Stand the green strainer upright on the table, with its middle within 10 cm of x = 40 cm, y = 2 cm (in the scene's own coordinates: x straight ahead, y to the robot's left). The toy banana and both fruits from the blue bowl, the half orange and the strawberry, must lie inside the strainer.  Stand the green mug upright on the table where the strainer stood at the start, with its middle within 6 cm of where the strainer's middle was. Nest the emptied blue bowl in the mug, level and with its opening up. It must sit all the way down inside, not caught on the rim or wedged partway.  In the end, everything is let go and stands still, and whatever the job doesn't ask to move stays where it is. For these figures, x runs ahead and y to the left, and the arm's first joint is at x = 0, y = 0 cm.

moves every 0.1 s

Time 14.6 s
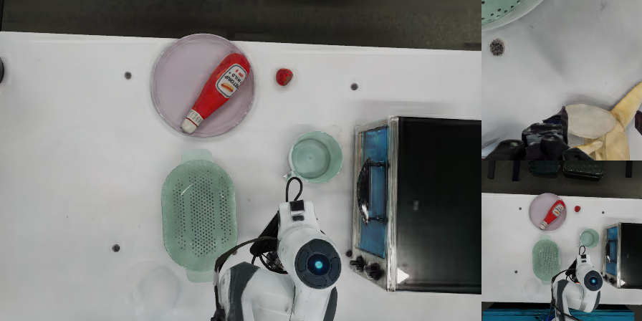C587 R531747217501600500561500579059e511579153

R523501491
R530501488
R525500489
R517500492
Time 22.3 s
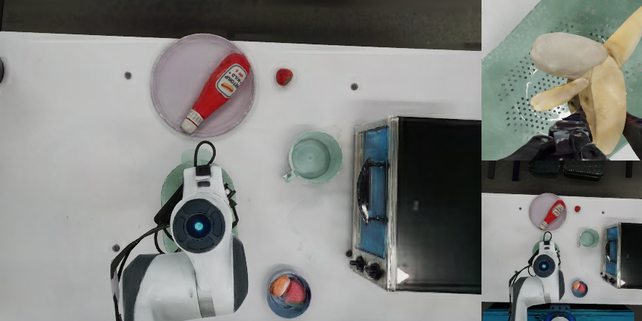C587 R487732233500600499563501577030e499576148

hold
hold
R500512499
R500524499
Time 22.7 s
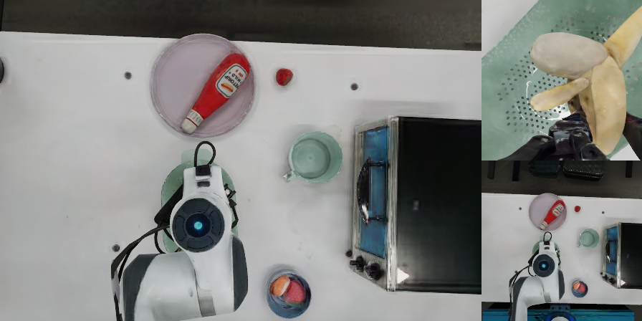C587 R487734232500600499563501577030e499577150

R500534500
R501534502
R502529502
R500524502
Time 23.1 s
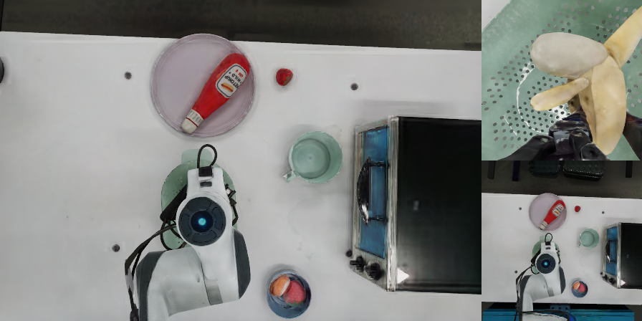C587 R488747232500600499563501577030e501582161

R500520501
R500510501
R501509501
R501508501
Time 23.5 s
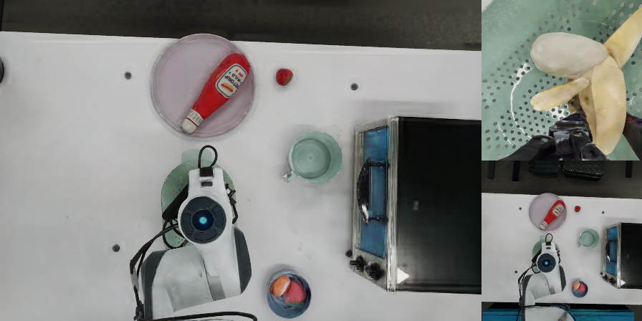C587 R488752232500600499563501577030e501584166

R500511501
R500510501
R500508501
R500508501
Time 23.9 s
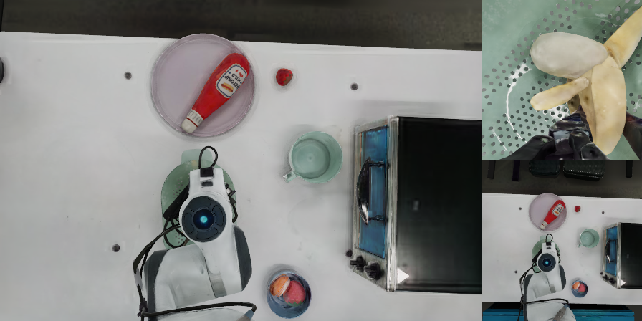C587 R487755232500600499563501577030e501586169

R500508501
R501506501
R501503501
hold
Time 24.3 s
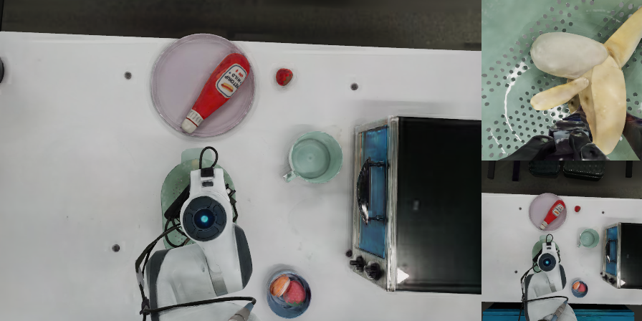C587 R488757232500600499563501577030e501587170

R500500501501500500517
R500499501501500500517
R500500500500500500517
R500500500500500500510
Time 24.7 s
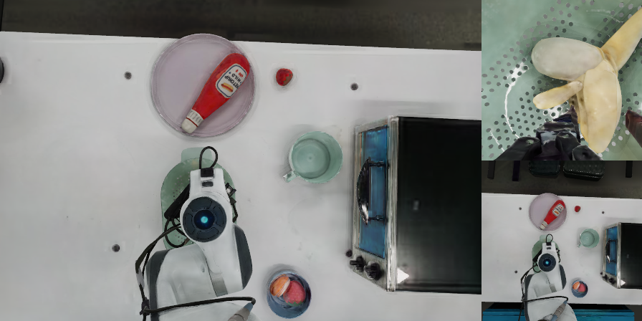C587 R488757232500600500563500577046e501587170

hold
hold
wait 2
R500486500
R500473500
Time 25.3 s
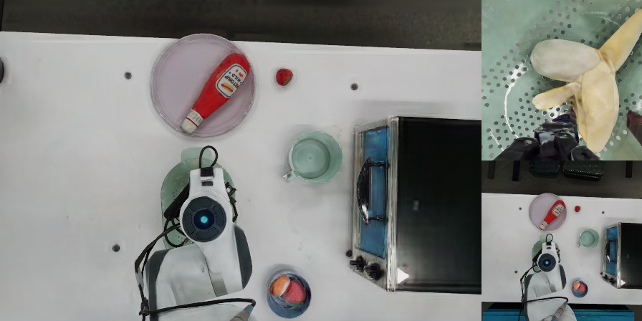C587 R487754233500600500563500577046e501586168

R501462497
R501462496
R504466493
R507467490
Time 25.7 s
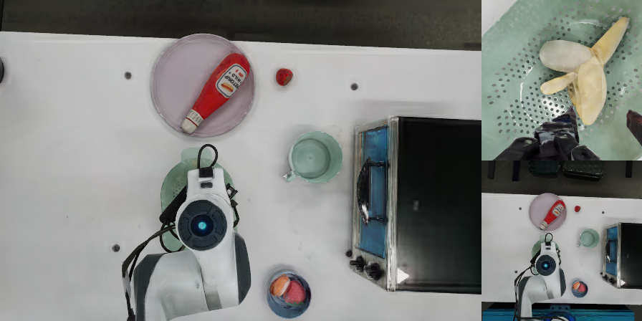C587 R489740232500600500563500577046e500579155

R514473481498501500517
R517480476497501501517
R521491473497501501514
R523497472498501502506
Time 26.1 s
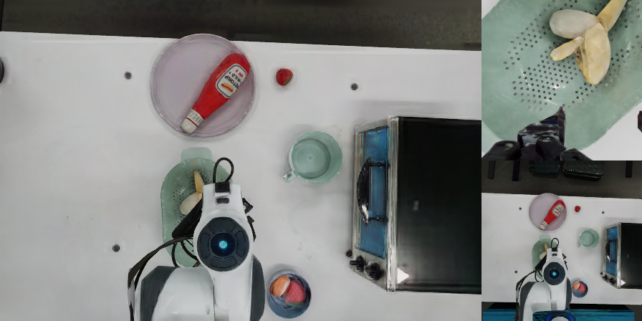C587 R496733222499600496565503576063e500575142

R523502471
R523502472498501501500
R523504473
R523505473498501501500
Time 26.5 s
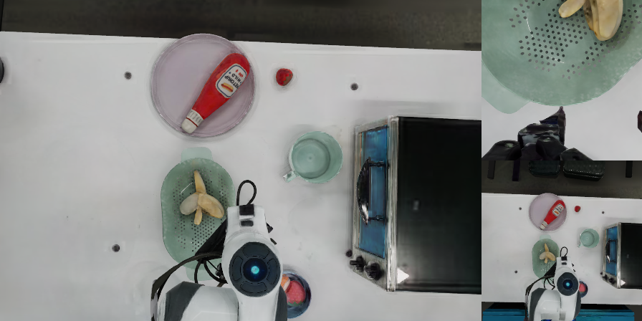C587 R505734211498600494566506575063e500574137

R523507473498501502500
R522508473
R522509475498500501500
R522509473498500501500
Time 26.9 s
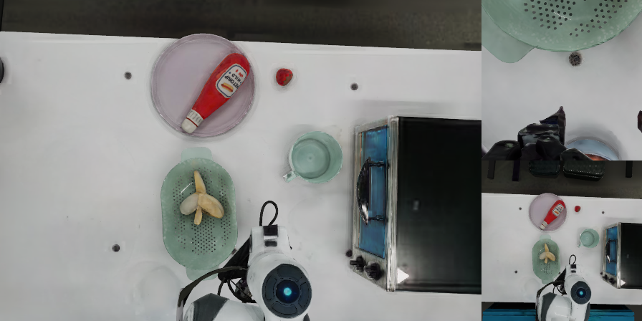C587 R514738200496599490567510574063e502573134

R523509474498501501500
R524510474
R521510476499500500500
R517508479498500501500
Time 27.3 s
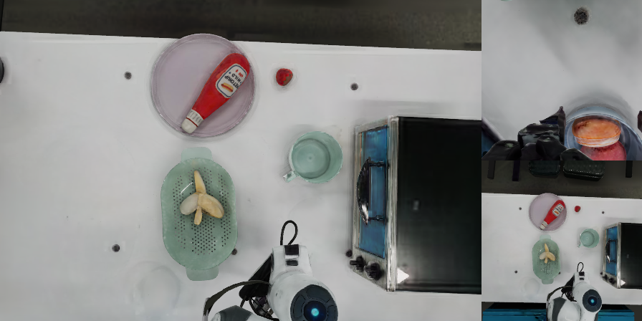C587 R523742190495599488567512573063e504573134

R514506485
R509504492
R507503493
R506503492499501500500
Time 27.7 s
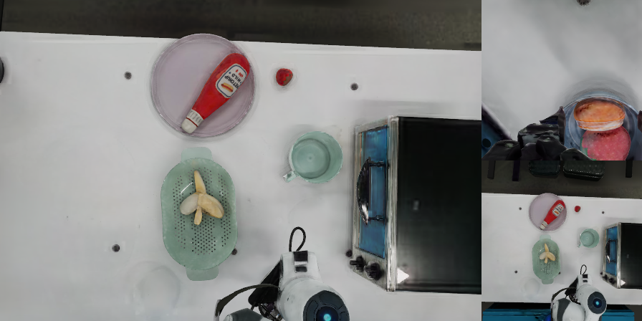C587 R526743186494599487568514572063e506574134

R508504490
R507503493
R505503494
R505503494
